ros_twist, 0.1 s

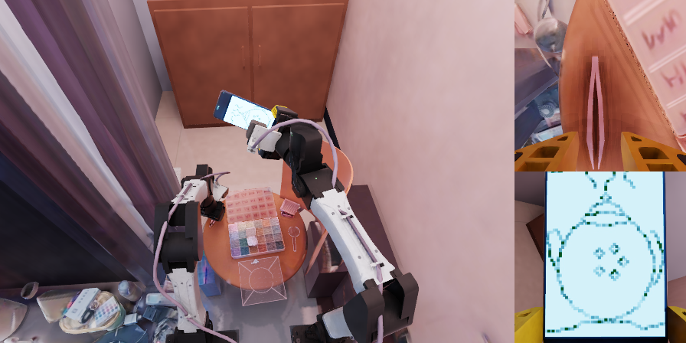R 442 -41 431, 93 36 -10, 25 -40 88, 75. L 417 161 32, 15 -8 -98, -43 -90 1, 27. Camera -111 17 894, 65 -3 -76, -6 -100 -2

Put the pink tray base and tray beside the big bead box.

right_twist: {linear: {x: 0.000, y: 0.000, z: 0.000}, angular: {x: 0.00, y: 0.00, z: 0.00}}
right_gripper: {position: 0.034}
left_twist: {linear: {x: -0.017, y: -0.132, z: 0.075}, angular: {x: -0.06, y: -0.24, z: 0.12}}
left_gripper: {position: 0.028}
